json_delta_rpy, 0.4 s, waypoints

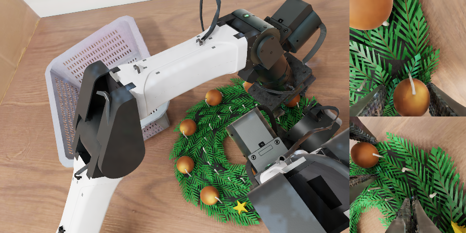R 303 -89 31, 64 2 -77, -50 -75 -43, 0. L 396 -75 34, 14 -8 -99, 71 -68 15, 46. Camera -2 -201 699, 43 44 -79, 21 -90 -39

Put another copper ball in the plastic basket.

{"right": {"position": {"x": -8.6, "y": -5.0, "z": -11.7}, "rotation": {"roll": -1.7, "pitch": 2.7, "yaw": 0.6}}, "left": {"position": {"x": 5.5, "y": -3.6, "z": 17.7}, "rotation": {"roll": -0.7, "pitch": -0.4, "yaw": 0.1}, "grip": 0.44}}
